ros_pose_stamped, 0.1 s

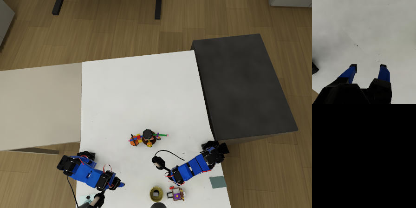R -85 -105 53, -1 1 -100, 74 -67 -1, 13. L -85 148 93, -2 -3 -100, -58 -82 4, 45. Camera -25 -43 894, 33 -1 -94, -8 -100 -1
right_pose: {position: {x: -0.0853, y: -0.1049, z: 0.0525}, orientation: {x: -0.915, y: -0.404, z: 0.000, w: 0.008}}
right_gripper: {position: 0.0130}
left_pose: {position: {x: -0.0847, y: 0.1476, z: 0.0931}, orientation: {x: 0.953, y: -0.302, z: -0.006, w: 0.018}}
left_gripper: {position: 0.0447}

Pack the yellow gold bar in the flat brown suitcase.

right_pose: {position: {x: -0.1031, y: -0.1053, z: 0.0527}, orientation: {x: -0.883, y: -0.468, z: -0.001, w: 0.007}}
right_gripper: {position: 0.0000}
left_pose: {position: {x: -0.0846, y: 0.1476, z: 0.0930}, orientation: {x: 0.953, y: -0.302, z: -0.006, w: 0.018}}
left_gripper: {position: 0.0456}
